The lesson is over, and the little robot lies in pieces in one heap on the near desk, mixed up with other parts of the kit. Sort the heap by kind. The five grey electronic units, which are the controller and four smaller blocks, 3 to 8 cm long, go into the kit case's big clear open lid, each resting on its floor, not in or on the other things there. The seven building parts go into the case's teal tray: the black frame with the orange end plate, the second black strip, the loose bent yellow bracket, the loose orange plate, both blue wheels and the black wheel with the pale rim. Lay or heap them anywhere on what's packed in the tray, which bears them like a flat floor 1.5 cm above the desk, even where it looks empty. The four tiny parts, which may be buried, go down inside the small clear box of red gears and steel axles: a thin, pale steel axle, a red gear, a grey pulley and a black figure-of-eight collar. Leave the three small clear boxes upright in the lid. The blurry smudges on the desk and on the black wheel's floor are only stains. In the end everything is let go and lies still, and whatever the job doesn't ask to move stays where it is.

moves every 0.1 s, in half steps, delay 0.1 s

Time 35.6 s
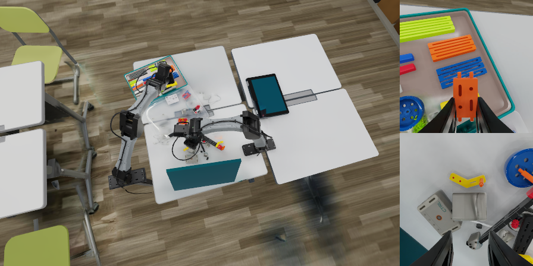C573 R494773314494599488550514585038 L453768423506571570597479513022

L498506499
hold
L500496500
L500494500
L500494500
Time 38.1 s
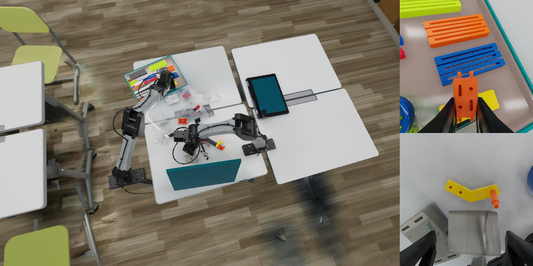C573 R493786311494599487548514586071 L453784423504572569597480515022

R510512503 L502514494
R510512503 L502514494
R510512503 L502516494
R510512503 L502516492
R512512503 L500516494
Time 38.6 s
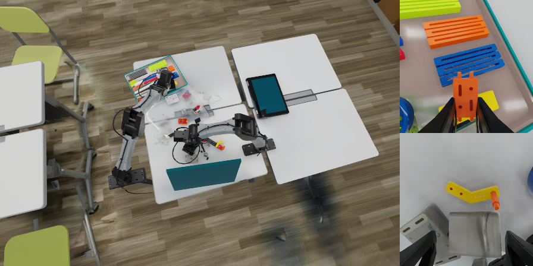C573 R493787311494599487549514586071 L453784423504572570597479515022

R508506502 L499512496
R503502503 L501508498
L501504498
L501504498
L501504498
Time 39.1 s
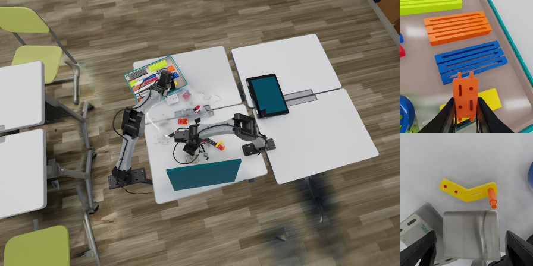C573 R494788311495599487550513585071 L453785423504572569597480516022

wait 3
R499498502500500500495 L498502499500500500516
R500498500500498500495 L498502499500500500516
R500498500500498500491 L500500500500500500510
R500498500500498500491
R500498500500498500491
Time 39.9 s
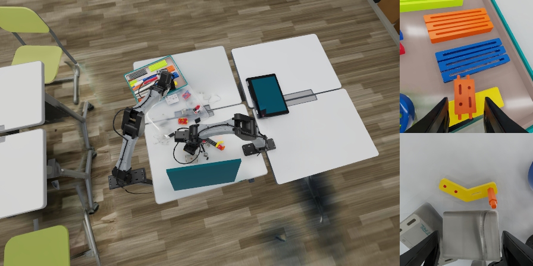C573 R494788311495599487550513585062 L453786422504573569597480516037

R500498500500498500491
R500498500500500500491
R500498500500500500491
R500498500500500500491
R500498500500500500495
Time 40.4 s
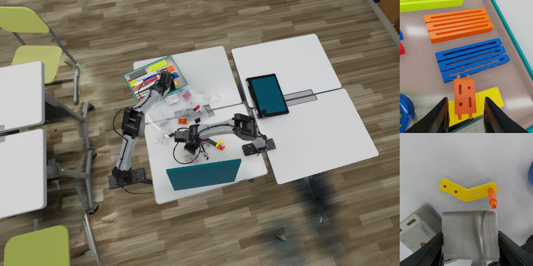C573 R494788311495599487550513585052 L453786422504573569597480516037

R500498500500500500495
R491468510501500504495 L503486482498502499500
R483440518501502511506 L504476462
R493414533502498509500 L497436435499502502500
R502396548502496509500 L496378420504504501500
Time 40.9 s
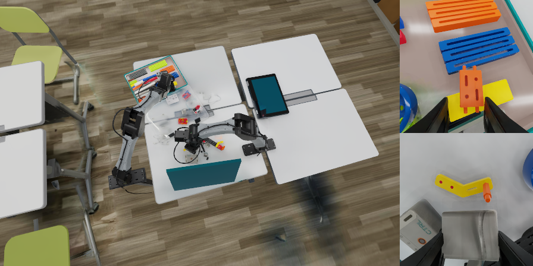C573 R496786312498599487551512585052 L451789419503575566597482516037

R507400591503488519500 L494368389504530518500
R502414625504478532500 L491372363501554533500
R508438643505472535500 L486406343497582551500
R517460637506466531500 L486436335492600560500
R507480616507462529500 L492460334490612561500
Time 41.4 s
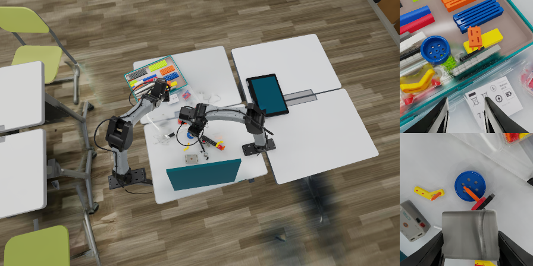C573 R499772336488599489547515587052 L446774393503579561600501494037

R494486602509458529500 L500466337488618559500
R476488591511458530500 L520466348491624556500
R462490587511458530500 L538468357495628550500
R429496566511460530500 L561474371496630545500
R402502551510462532500 L574480377495630542500
